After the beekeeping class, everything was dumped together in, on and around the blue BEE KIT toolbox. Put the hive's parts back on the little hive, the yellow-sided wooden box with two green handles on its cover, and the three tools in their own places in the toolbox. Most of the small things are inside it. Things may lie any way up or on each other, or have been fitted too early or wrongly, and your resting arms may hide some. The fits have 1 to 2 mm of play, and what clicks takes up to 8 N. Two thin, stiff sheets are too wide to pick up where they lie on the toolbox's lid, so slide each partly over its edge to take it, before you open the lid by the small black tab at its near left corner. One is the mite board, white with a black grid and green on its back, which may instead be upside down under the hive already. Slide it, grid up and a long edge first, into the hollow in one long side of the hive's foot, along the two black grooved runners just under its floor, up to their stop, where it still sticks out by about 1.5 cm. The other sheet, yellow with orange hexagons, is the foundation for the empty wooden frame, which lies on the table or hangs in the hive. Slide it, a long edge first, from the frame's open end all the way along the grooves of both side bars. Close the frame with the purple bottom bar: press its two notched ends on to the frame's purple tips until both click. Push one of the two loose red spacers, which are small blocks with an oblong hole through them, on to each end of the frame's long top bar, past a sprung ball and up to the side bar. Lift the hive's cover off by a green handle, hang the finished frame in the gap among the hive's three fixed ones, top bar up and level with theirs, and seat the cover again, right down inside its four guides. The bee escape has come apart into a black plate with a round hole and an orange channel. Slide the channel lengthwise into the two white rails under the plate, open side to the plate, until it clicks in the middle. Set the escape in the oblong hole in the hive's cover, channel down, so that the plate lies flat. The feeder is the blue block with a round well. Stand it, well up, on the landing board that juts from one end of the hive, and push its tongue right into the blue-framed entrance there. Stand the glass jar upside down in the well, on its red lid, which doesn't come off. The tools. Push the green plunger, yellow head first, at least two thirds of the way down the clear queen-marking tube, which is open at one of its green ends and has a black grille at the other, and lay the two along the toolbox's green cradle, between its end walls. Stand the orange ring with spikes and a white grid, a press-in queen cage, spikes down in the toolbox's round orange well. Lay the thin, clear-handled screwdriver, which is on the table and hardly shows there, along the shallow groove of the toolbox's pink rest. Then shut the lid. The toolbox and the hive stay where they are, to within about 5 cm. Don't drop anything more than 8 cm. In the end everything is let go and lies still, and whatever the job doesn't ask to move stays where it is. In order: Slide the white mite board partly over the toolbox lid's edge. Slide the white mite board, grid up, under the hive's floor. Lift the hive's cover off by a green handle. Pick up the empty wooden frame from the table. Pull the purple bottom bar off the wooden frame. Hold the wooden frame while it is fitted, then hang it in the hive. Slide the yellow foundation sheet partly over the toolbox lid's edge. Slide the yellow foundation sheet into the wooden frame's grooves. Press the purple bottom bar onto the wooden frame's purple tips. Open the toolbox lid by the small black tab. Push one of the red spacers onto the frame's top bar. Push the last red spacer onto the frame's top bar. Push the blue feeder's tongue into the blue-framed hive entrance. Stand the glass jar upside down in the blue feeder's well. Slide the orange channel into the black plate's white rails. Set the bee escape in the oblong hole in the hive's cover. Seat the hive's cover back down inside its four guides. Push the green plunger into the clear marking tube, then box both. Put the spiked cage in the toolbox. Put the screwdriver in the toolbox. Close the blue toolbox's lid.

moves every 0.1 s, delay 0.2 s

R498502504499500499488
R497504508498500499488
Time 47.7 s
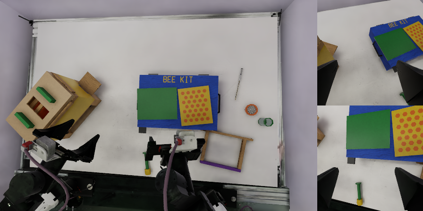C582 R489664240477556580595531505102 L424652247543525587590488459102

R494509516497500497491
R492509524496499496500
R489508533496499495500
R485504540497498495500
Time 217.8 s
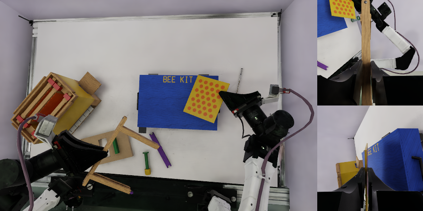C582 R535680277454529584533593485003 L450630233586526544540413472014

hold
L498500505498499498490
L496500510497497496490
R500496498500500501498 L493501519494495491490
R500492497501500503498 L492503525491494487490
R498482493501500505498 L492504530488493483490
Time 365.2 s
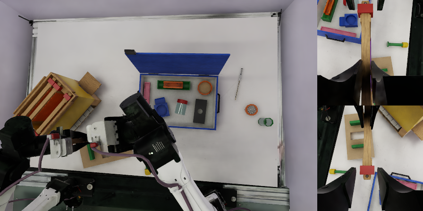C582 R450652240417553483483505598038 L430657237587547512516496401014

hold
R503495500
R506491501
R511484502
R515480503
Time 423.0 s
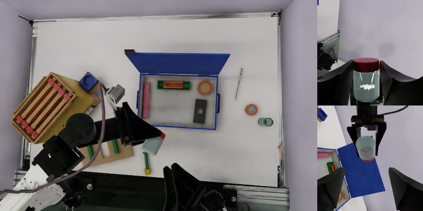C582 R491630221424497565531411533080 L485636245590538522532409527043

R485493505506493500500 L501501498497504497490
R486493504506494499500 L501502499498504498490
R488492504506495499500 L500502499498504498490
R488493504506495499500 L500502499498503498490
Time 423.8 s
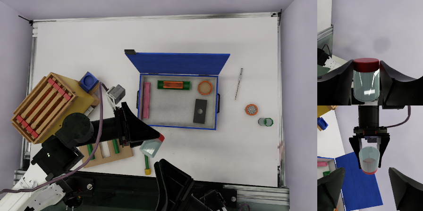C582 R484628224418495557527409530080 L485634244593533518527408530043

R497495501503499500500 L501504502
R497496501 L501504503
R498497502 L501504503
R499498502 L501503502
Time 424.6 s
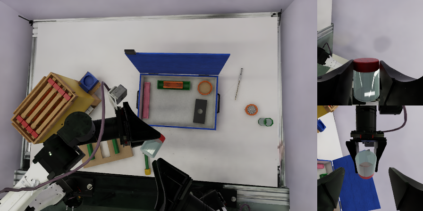C582 R483627225417493555526408528080 L485635244593533516528409530043

hold
R498502503
R496503506
R492504510
R490506513
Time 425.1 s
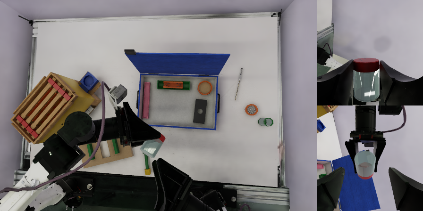C582 R483627225417493555526408527080 L485635244593533516528409530043

R490505513
R490502511
R492499508
R495497504
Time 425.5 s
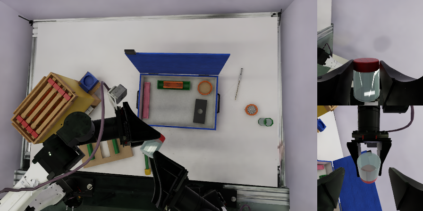C582 R481629229417494555526408529080 L485634244593533516527408529043

R495498504
R495498504
R494498506
R494500507
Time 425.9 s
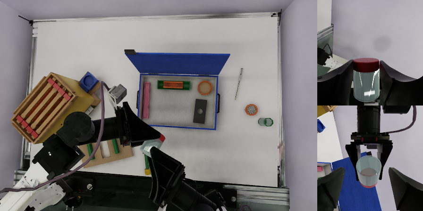C582 R479629231417494555526408529080 L485634244593533517527408529043

R497499505
R499497501
R501495499
R501496498
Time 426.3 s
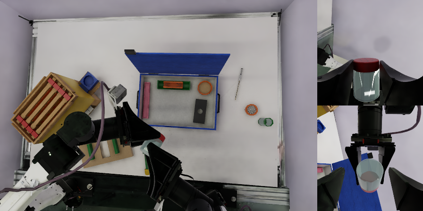C582 R477630233416494554525408529080 L485634244593533517528408529043

R501496498
R501496498
R501497499
R501498500
hold
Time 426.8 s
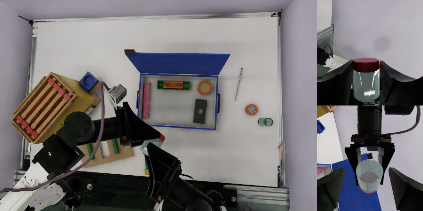C582 R477629233416494554525408529080 L485634244593533517528408529043

hold
hold
R500499500500499501460
R500499500500499501460
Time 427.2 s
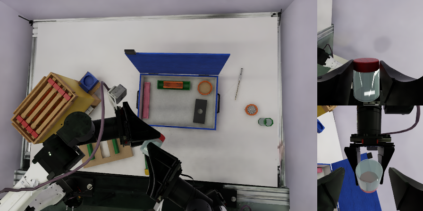C582 R477629233417494555526408529080 L485634244593533517528408529043

R500499500500499501460
R500502500499499500460
R499502499499499500460
R499502499499499500460
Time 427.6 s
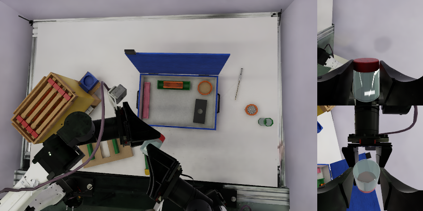C582 R477629233417493555527408528044 L485634244593534517528409529043

R498502499 L500499500500499499526
R499502499 L500499500500499499526
R499502499 L500499500500499499525
hold
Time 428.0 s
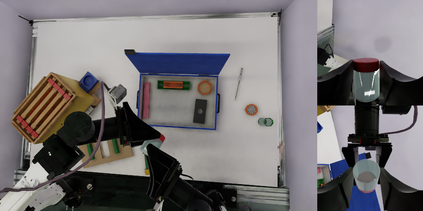C582 R477629233417493555526408528044 L485634244593533517528408529055

R501502501
R500502501 L500502499
L499503499
L499503498
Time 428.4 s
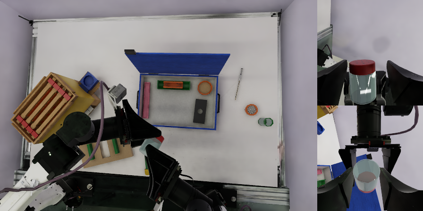C582 R477629233416493554526408529044 L485634244593532517527408529068

L499503498
L496500498
L494497499
L488495500
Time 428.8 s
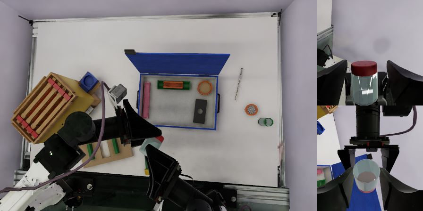C582 R477629233416493554526408529044 L485635244593533518527408530068

L483494501
L484494500
L485495497
L488498494499504501500
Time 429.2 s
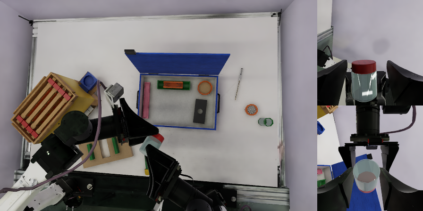C582 R477629233416493554526408529044 L483634246592533520526408530068

L488500494499504502500
L487501495499504502500
L487500495500504502500
L487498494500504501500
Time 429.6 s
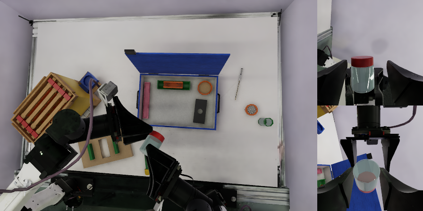C582 R477629233416493555526408529044 L480633247593532520525408530068

L490497493500504501500
L493498493500504501500
L496500493500504501500
L497500493500503501500
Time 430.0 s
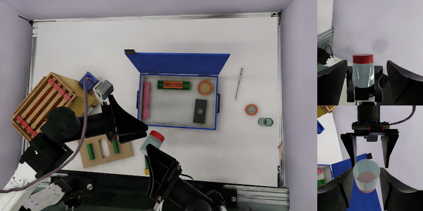C582 R477629233417493555526408529044 L477632247592533520526408531068

L497500494500503500500
L497500494500503500500
L497500495
L498500496
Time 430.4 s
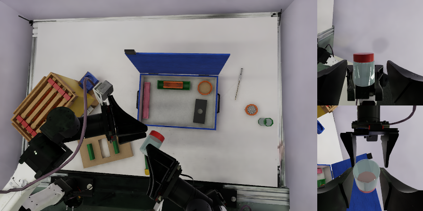C582 R477629233417493555526408529044 L477632247592533519526408530068

L499501498
hold
hold
hold
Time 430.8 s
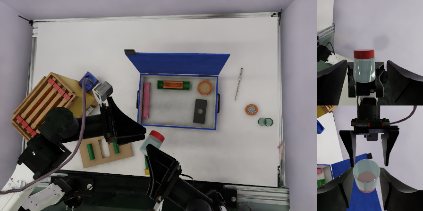C582 R477629233417493555526408529044 L476632246593533517527408530068

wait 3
R500499499 L497501498
L494502496499499501500
L488504491498498502500
L482502488498497502500
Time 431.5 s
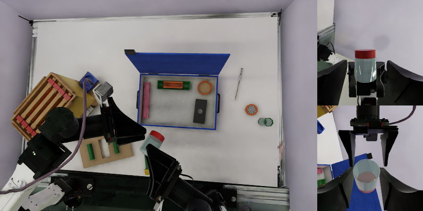C582 R477629233417493555526408529044 L476633245593534517528409530068

R496500502499500500490 L474505482497495502500
R493502505498499501490 L469507479496494503500
R488504509495498502490 L465510477495493503500
R483504512494498503490 L465510478494492504500
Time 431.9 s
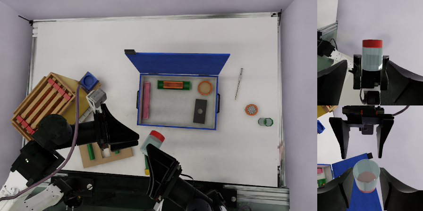C582 R477629233417494555526408529044 L470634240592535517529410533068

R483501511495498504490 L470511484494493504500
R480497512495497506490 L471513484493492504500
R479494514494497508490 L470516484492492505500
R478490515495497510490 L469519482491492505500
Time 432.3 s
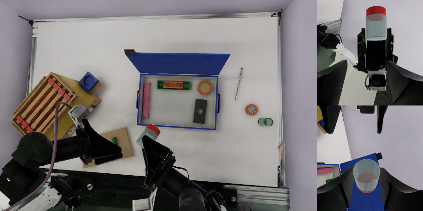C582 R473635237416500554524410537044 L459635232591537520529411535068

R472490518493496511490 L466516481491492505500
R469488520493495512490 L466516480491492505500
R467484520493495513490 L467518480490492505500
R466484521493494513490 L478516486492495505500
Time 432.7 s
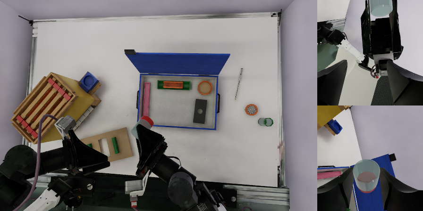C582 R466643245416506553525417550044 L448637225588541525528413541068

R464484521492494513490 L489513493493497504500
R462485521492493513490 L499510500494499503500
R461486522491493513490 L502510504495500502500
R460488521491493513490 L502508505496500502500
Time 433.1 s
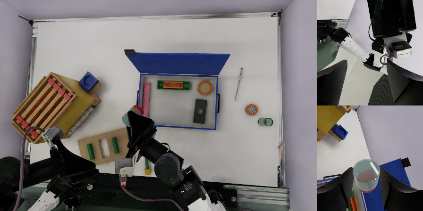C582 R457648254415508552530426561044 L440639220586544528528416546068

R460488521490493514490 L502508505496500502500
R470482512495493512490 L502506504497500502500
R470483512494493512490 L501503502
R468483514494493512490
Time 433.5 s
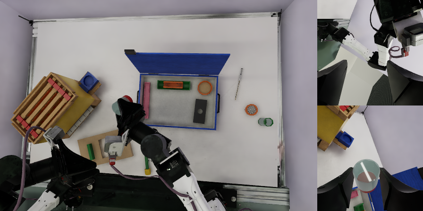C582 R448654263413510548533438571044 L440641220585545527529417548068

R462485520492493512490 L500497500
R470487514494494510490 L500496500
R470490513493494510490 L500496500
R468488513492493510490 L500496500
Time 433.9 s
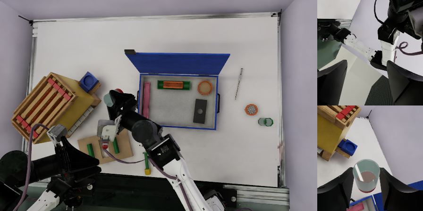C582 R440656270411509545535448578044 L441643221584548525531419550068

R461487520491492512490 L500496500
R469487514494493510490 L500496500
R470493512492493509490 L500496500
R469492513491493509490 L500497500
